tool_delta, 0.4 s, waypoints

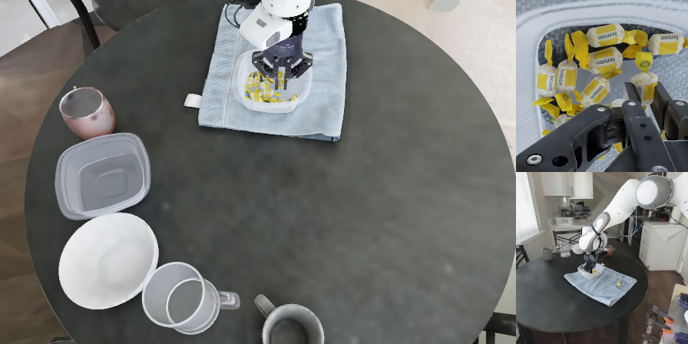R 51 626 546, 0 100 -1, 100 0 -6, 16. Camera 655, 0 89 45, 100 0 0

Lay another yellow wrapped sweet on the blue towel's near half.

R514500426500501500484
